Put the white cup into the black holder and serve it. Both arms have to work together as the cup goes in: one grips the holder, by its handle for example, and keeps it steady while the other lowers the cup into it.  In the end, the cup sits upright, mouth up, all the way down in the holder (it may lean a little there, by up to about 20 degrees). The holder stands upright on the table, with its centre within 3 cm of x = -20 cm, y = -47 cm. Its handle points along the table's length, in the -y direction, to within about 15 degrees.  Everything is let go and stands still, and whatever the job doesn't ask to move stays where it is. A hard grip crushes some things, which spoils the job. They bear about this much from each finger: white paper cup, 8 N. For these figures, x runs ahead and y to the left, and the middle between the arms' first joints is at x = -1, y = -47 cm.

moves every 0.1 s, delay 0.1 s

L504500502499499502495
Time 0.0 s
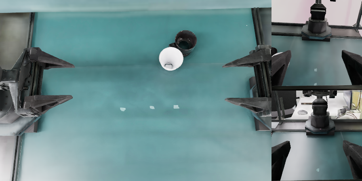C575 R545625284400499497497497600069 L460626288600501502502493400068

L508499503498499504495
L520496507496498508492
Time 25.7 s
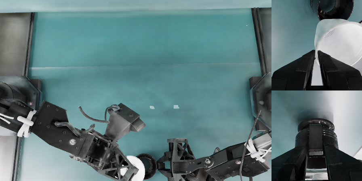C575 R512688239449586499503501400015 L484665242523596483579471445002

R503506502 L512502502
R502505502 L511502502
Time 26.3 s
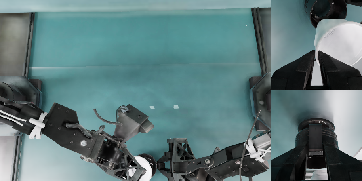C575 R512689239449586499503501400015 L488667242523596483579471445002

R501503502 L504499502
R501502502 L504499502
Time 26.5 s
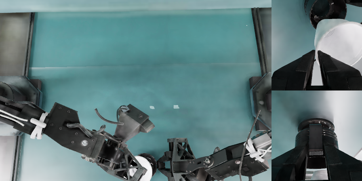C575 R512689239449586499503501400015 L488667242523596483579471445002

L504499502
L504499502
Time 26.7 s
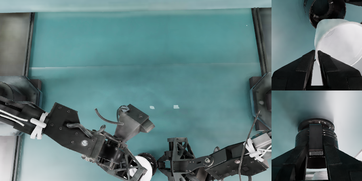C575 R512690239449586499503501400015 L488667242523596483579471445002

L503499502
L502499501
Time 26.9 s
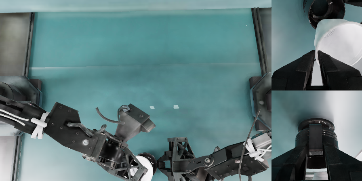C575 R512690239449586499503501400015 L488666242523596483579471445002

hold
hold
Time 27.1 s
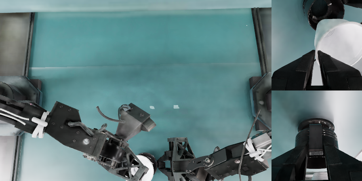C575 R512690239449586499503501400015 L489666242523596482579471446002

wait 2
L502503501
L505507502
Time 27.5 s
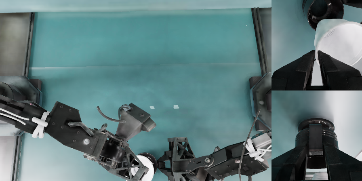C575 R512690239449586499503501400015 L489667242523596482579471445002

L508512503499500501500
L511516504499500502500
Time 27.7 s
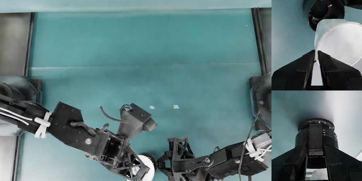C575 R512690239449586499503501400015 L490669243522596482579471445002

L511519504499500502500
L509519503500499503500
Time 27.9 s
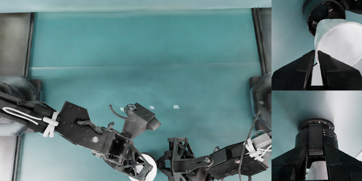C575 R512690239449586499503501400015 L492672244521596482579473445002

L506512502
L503510501
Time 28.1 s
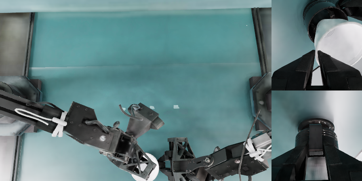C575 R512690239449586499503501400015 L493675244519597482580474446002

L501511500
L501510500
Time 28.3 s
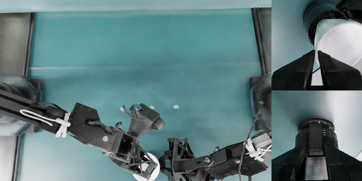C575 R512690239449586499503501400015 L494676244520596482580473446002

L499510501
L497511501
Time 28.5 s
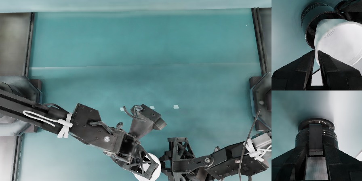C575 R512690239449586499503501400015 L494677244520596482580473446002

L497511502
L496511502
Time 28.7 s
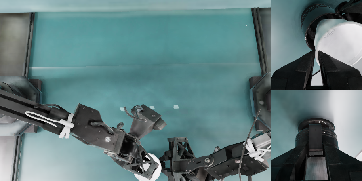C575 R513690239450586499503501400015 L495679244520596482580473446002

L496510502
L496508501
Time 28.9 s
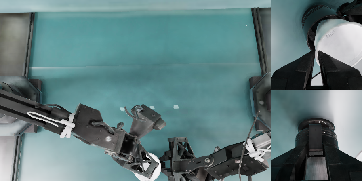C575 R513690239450586499503501400015 L494680244520596482580473446002

L496506500
L497504500
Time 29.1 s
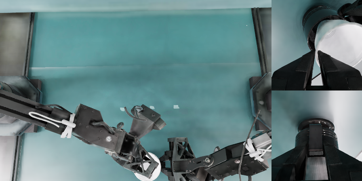C575 R513690239450586499503501400015 L494680244520596482580473446002

L496504500
L496503500
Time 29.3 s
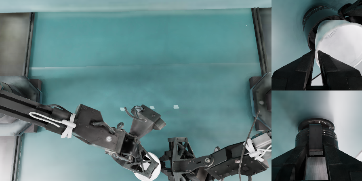C575 R513690239450586499503501400015 L494681244520596482580473446002

L497504501
L497502500
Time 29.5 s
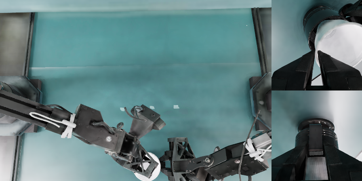C575 R513690239450586499503501400015 L494681244520596482580473446002

L498501500
hold
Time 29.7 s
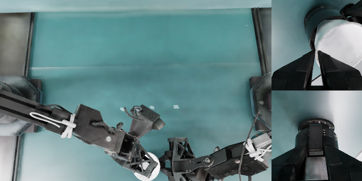C575 R513690239450586499503501400015 L494682244519596482580474446002

hold
hold
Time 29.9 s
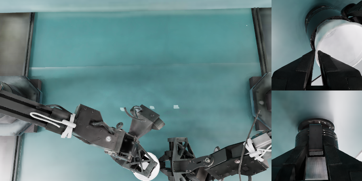C575 R513690239450586499503501400015 L494682244519596482580474446002

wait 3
L500498499
hold
L500499500500501499516
L500499499500500499516
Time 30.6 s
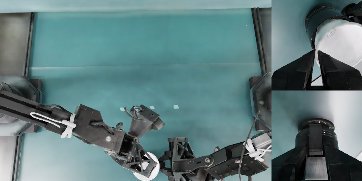C575 R513690239450586499503501400015 L493682244519596482580474446009

L500499499499500500509
L501498500
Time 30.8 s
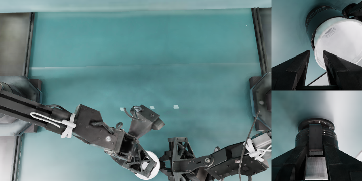C575 R513690240450586500503501400015 L493682244519596482580474446017

hold
hold
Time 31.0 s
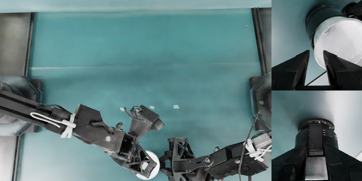C575 R513690240450586500503501400015 L493682244519596482580474446017

R500499499500500500528 L499494501
R500499500500499500528 L499490502
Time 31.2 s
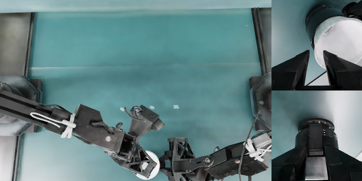C575 R513690240450586500503501400020 L493682244519597482580474446017

R504498499500499500521 L496480505
R509496500 L492472508
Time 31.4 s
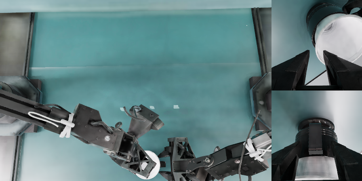C575 R513690240450586500504502400041 L492679244518597481580474445017

R520488500 L488468514
R528481499 L484470517
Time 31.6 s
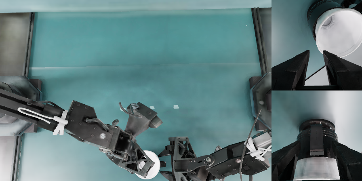C575 R515689241450587500503502400041 L490674246519596481579473445017

R528479496 L485479517
R523482497 L487486514
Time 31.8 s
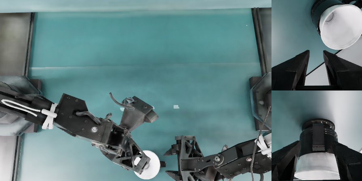C575 R520685240449586500504502400041 L488669249520596481579473445017

R517485499 L490492511
R514489499 L491495508
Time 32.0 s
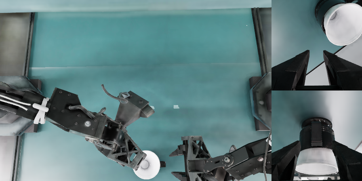C575 R522682240449586500503502400041 L486667250520596481579473445017

R512491499 L493496507
R509494498 L495498505
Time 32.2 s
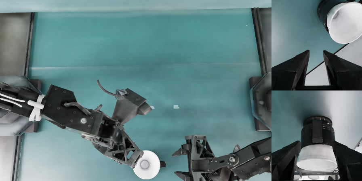C575 R524680240449586500503502400041 L484666251520596481579473445017

R508494498 L496499505
R509495498 L496499505
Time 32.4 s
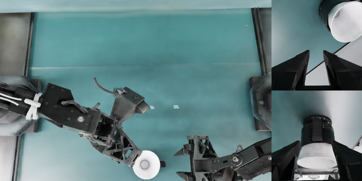C575 R525679241449586500503501400041 L484665252520596481579473445017

R509494498 L496498506
R509494498 L496499506
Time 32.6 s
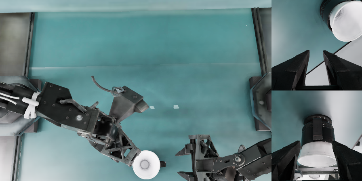C575 R526678241449586500503501400041 L483665252520596481579473445017

R507496497 L497501504
R505499498 L498502504
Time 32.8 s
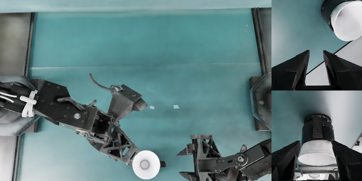C575 R526677241449586500502501400041 L482664253520596481579473445017

R504501498 L500502503
R504501498 L500502503
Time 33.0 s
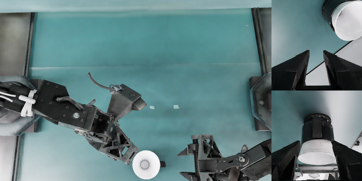C575 R526677240449586500503501400041 L482664253520596481579473445017

R503501498 L500502502
R503501498 L500503501
R503500497 L501502502
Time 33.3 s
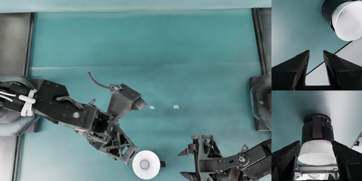C575 R527677240449586500503501400041 L482664253520596481579473446017

R502500498
hold
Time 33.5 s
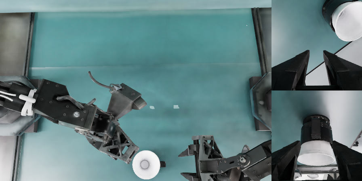C575 R527677240449586499504502400041 L482664253520596481580473446017

hold
hold
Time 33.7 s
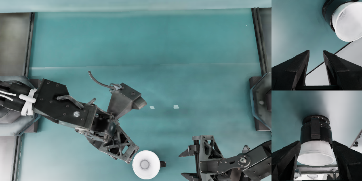C575 R527677240450586499504502400041 L482664253520596481580473446017

hold
hold
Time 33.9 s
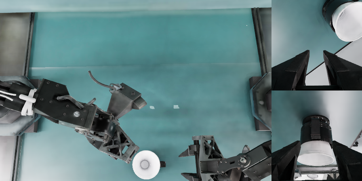C575 R527677240450586499504502400041 L482664253520596481580473446017

hold
hold
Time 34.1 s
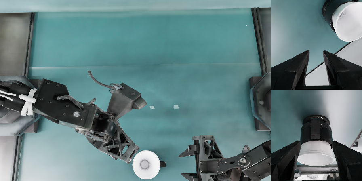C575 R527677240450586500504502400041 L482664253520596481580473446017

hold
hold
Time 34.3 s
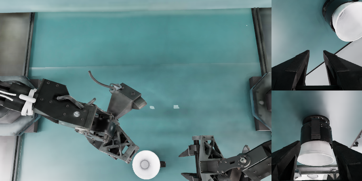C575 R527677240450586500504502400041 L482664253520596481580473446017

hold
hold
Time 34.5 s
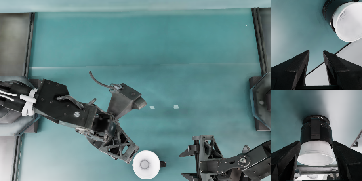C575 R527677240450586500504502400041 L482665253519596481580473446017

hold
hold
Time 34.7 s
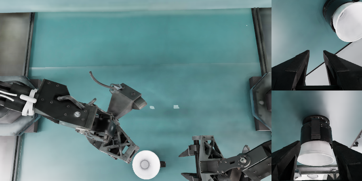C575 R527677240450586500504502400041 L482665253519596481580473446017

done
